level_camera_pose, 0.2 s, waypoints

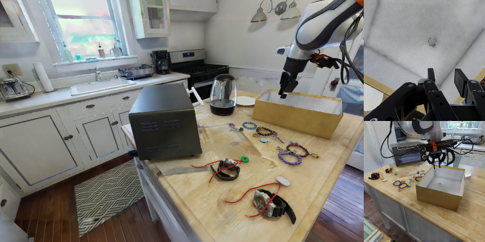R 470 237 674, -2 98 17, -27 16 -95, 33. Camera 382, -3 47 88, 100 6 0
R617559419498598517473516405033

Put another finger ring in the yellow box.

R612558407497599516458513410032
